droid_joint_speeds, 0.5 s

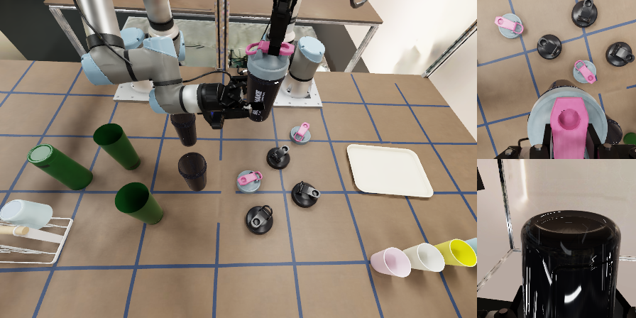R joints 105 -83 120 -73 28 32, 420 114 350, 16 95 26, -99 17 0, 73. L joints -107 -91 -68 -110 90 -92, 421 113 479, 0 1 -100, 97 -25 0, 33. Camera 819 15 709, -50 7 -86, 2 100 6

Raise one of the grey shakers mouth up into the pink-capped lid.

[0.00, 0.00, 0.00, 0.00, 0.00, 0.00, 0.63, 0.00, 0.01, -0.04, 0.03, 0.00, 0.00, 1.00]
